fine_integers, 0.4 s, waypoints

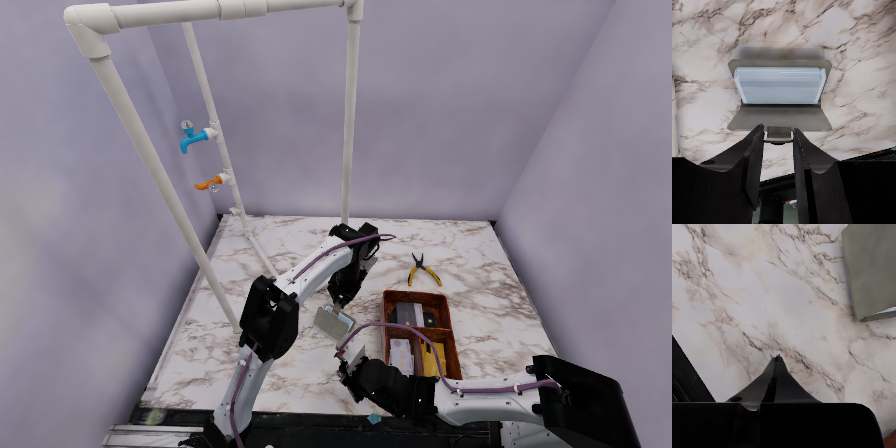R 154 53 68, 53 70 -48, 79 -61 0, 0. L 331 53 107, 8 -3 -100, -54 -84 -2, 20. Camera -85 68 834, 71 0 -71, 2 -100 1
15373,5316,6800,-21283,-10445,-12573,0,33081,5308,10735,30082,-8847,1299,1965

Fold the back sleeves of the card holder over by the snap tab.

15399,5301,6807,-21288,-10439,-12583,0,33633,5077,10609,29974,-8760,1344,0
